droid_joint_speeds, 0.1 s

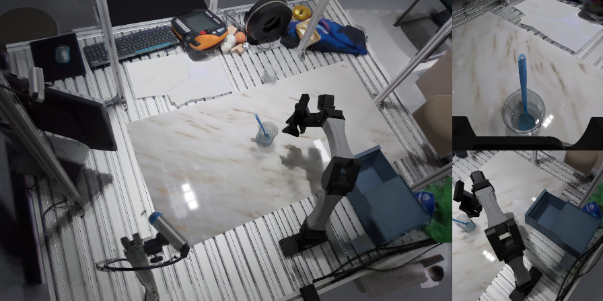R joints -24 114 100 -53 -49 -57, 442 -81 155, 53 59 -60, 71 -70 -6, 47. Camera -87 587 1399, 36 -27 -89, -35 -93 14

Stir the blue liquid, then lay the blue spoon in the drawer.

[-0.01, 0.02, 0.02, 0.01, 0.02, 0.05, 0.35]
